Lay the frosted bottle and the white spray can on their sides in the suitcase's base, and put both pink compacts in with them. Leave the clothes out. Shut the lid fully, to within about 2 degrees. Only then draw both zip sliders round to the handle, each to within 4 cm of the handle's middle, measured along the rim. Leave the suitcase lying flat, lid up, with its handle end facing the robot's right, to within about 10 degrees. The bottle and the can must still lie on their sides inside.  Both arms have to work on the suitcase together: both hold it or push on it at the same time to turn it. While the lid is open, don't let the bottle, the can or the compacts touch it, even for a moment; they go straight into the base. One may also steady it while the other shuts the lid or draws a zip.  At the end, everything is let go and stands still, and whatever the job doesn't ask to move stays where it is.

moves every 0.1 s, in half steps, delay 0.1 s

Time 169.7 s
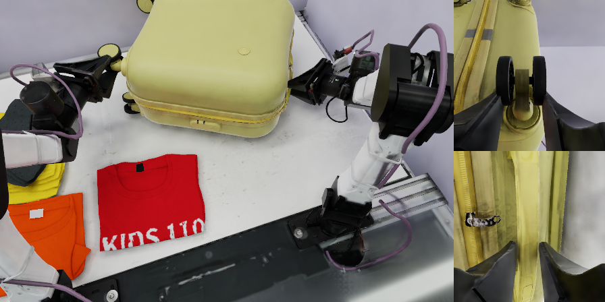C560 R542662397431537563542590494023 L427630385523497597500400497043

R474496509493464523490 L517524438494488498490
R471496518493466521490 L526520433494486498490
R469500518491468520490 L529524434492486498490
R472500510490472520490 L528522444492488498490
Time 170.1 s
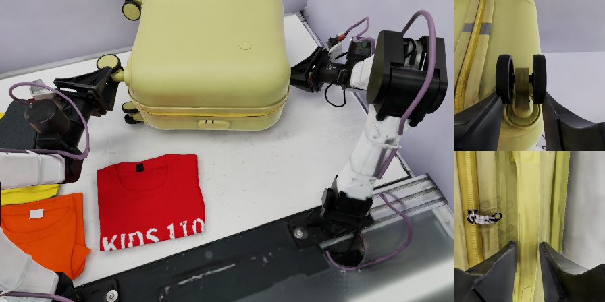C560 R541662406425533557541591502023 L429630377514496599500400496043

R470500516490472518490 L537520443492490498490
R469500511488474517490 L537522449492490498490
R469502511488474519490 L541524450492490498490
R476504497486478519490 L537520461492496498490
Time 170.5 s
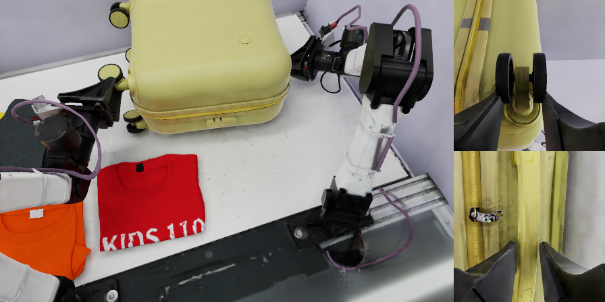C560 R538662416420530552540591509023 L432630368504496600501400496043

R477502486484480518490 L535520469493500496490
R481504479482482517490 L534524473491502495490
R480502483482480517490 L536524474491502495490
R483504482482482517490 L536522474491504495490
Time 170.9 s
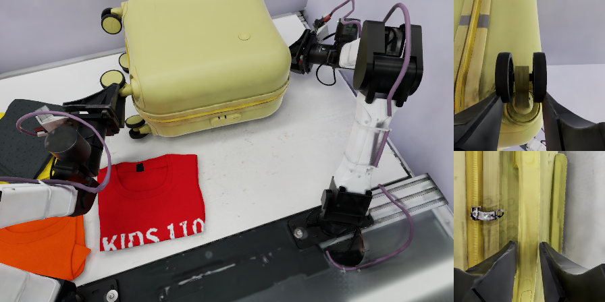C560 R535661422418528550540591513023 L435630364497496600501400496043

R486504479482482517490 L535520475493506496490
R488504473483484515490 L534522479493508496490
R490504472483486515490 L533522481493508496490
R489504474481486515490 L535520482493508496490
